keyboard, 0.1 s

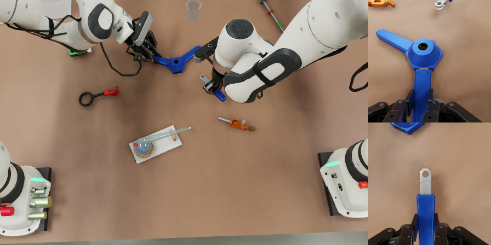R 98 1019 499, -10 99 3, 78 6 62, 27. L -123 1050 648, 56 81 -20, -33 0 -95, 26. Camera 1067, -2 94 34, 100 2 0

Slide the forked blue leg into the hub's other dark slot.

R> a12 f1 s2 e2 x26 L> x26
